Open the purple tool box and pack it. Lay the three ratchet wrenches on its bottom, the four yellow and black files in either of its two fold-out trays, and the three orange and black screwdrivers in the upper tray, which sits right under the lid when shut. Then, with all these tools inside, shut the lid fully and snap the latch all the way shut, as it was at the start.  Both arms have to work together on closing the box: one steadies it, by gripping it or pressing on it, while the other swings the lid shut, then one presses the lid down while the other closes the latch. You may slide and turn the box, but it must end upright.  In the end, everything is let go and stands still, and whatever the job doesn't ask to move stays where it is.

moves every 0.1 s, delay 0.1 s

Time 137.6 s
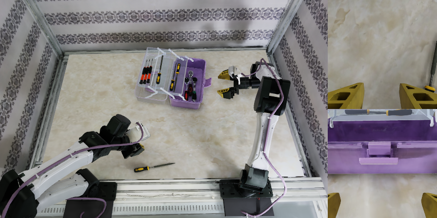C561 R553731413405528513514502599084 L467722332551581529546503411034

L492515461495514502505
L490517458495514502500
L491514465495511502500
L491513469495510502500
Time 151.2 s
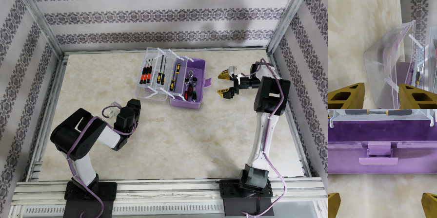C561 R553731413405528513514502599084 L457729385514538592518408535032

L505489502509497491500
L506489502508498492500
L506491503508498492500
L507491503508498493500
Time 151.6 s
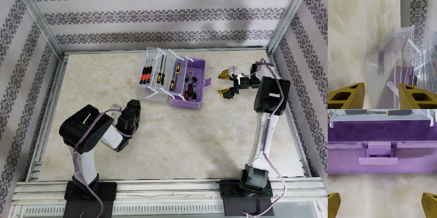C561 R553731413405528513514502599084 L457732386512535593511406533032

L508487503508499494500
L508483502508500494500
L507481501507501495500
L506484500506501496500
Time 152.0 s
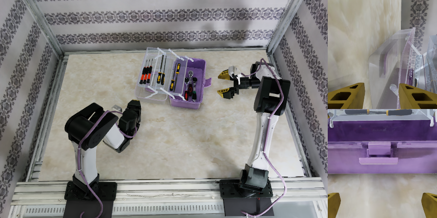C561 R553731413405528513514502599084 L457733386511533594508406532032

L506485500506501497500
L506485500506502497500
L506486499505502497500
L504490499504501498500
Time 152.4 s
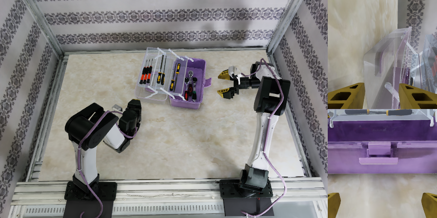C561 R553731413405528513514502599084 L458731387512530595506405529032

L502494499
L500496499
L498499499
L498500498
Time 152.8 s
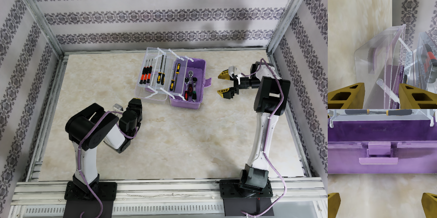C561 R553731413405528513514502599084 L460729387513527595505404527032

L498501498
L498501498
L498500498
L499500499
hold
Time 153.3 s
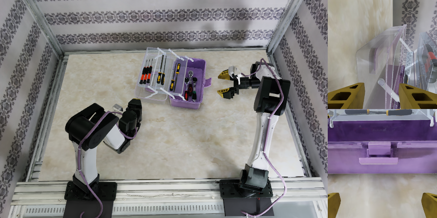C561 R553731413405528513514502599084 L459730386513527595505404527032

hold
hold
hold
hold
hold
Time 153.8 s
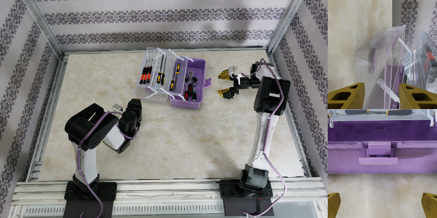C561 R553731413405528513514502599084 L459729386513527595505404527032

hold
R491501502 L501503505
R482502503 L502505510
R476502504 L503506515
R470496506 L505506519
R470486511505500500500 L504508519
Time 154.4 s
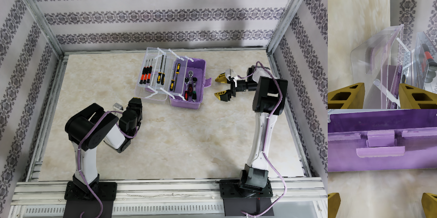C561 R549737412405529512514506599084 L460728388513525596505403525032

R473480514507501500500 L502511517
R483480513507502500500 L501513512496501502500
R489482511505502500500 L502515511495502502500
R492483510505502500500 L502516512494502502500
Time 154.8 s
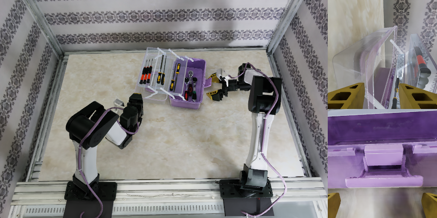C561 R541737414405529512514505599084 L460725392512522597503403522032

R493483508504501500500 L502513514495502502500
R493483505504501500500 L503511514495502502500
R494482504505500500500 L503511512495502502500
R495482504505500500500 L504510512495502502500
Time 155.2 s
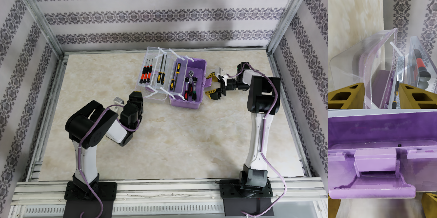C561 R539737415405529513515506599084 L460725395511523597504403523032

R496482504505500500500 L504508512495503501500
R495482503505500500500 L504508510496503501496
R494483503505500500500 L504508508496503501500
R494483502505500500500 L504508506497503501486
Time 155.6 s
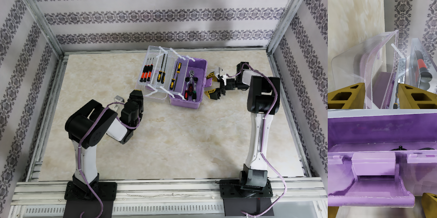C561 R539737416405529513515505599084 L460725396511525596504403524030

R495482503505500500500 L503508505497503500486
R496482503505500500500 L503507505498502500486
R496482503505500500500 L503508505498502500490
R496482502505500500500 L503509505498502500492
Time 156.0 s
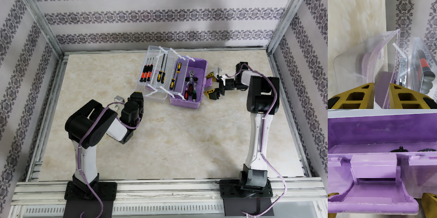C561 R538737416405529513516505599084 L460726396511526596505403525010

R496482502505500500500 L503509505498502500495
R497482502504500500500 L503509504498502500500
R497481502505500500500 L503509504498502500500
R497482502505500500500 L503509504498503500500
